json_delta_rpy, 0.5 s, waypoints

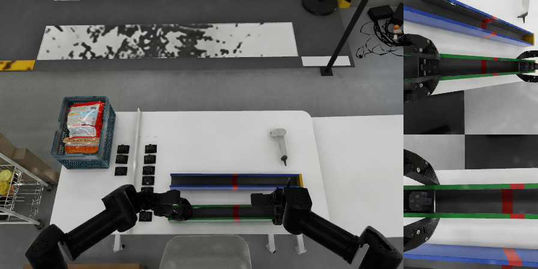R 351 -288 46, 0 0 -100, 100 -3 0, 62. L 361 69 79, -2 -62 -79, -100 3 0, 32. Camera 70 6 1362, 45 0 -90, -4 -100 -1

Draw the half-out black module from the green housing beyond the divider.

{"right": {"position": {"x": 0.1, "y": -0.4, "z": 0.0}, "grip": 0.22}, "left": {"position": {"x": 2.4, "y": 71.0, "z": -0.5}, "rotation": {"roll": -0.1, "pitch": 0.0, "yaw": 0.4}, "grip": 0.00}}
